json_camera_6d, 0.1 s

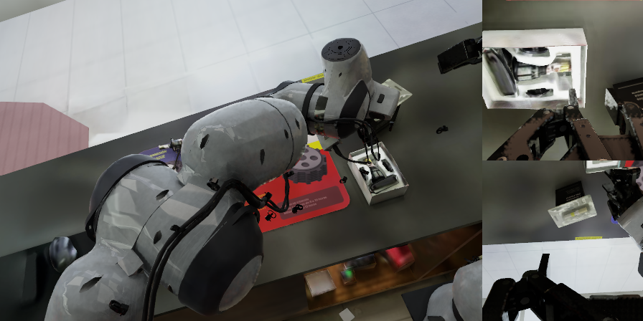R 380 -167 563, 4 4 100, -96 26 3, 88. L 324 -57 874, 42 42 80, -24 -81 54, 35. Camera 876, -19 -50 -84
{"right": {"position": [0.380, -0.167, 0.563], "rotation": [0.262, 0.964, -0.050, -0.964, 0.264, 0.031], "gripper": 0.088}, "left": {"position": [0.324, -0.057, 0.874], "rotation": [-0.874, 0.423, 0.241, -0.240, -0.805, 0.542], "gripper": 0.035}}

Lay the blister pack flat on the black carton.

{"right": {"position": [0.380, -0.167, 0.563], "rotation": [0.262, 0.964, -0.050, -0.964, 0.264, 0.031], "gripper": 0.088}, "left": {"position": [0.315, -0.074, 0.854], "rotation": [-0.858, 0.451, 0.247, -0.267, -0.801, 0.535], "gripper": 0.076}}
